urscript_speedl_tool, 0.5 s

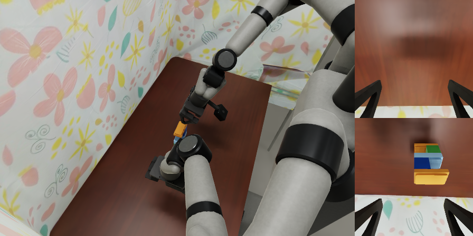R 39 748 571, -32 94 13, -36 1 -93, 83. L -18 759 308, 0 100 -2, 91 -1 -40, 89. Camera 930, 0 81 59, 100 0 0

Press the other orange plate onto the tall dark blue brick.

speedl(in_tool([-0.003, 0.001, 0.001, 0.00, 0.00, 0.00]), a=5) # right
rq_move(16) # right
speedl(in_tool([0.000, 0.000, 0.000, 0.00, 0.00, 0.00]), a=5) # left
rq_move(2) # left
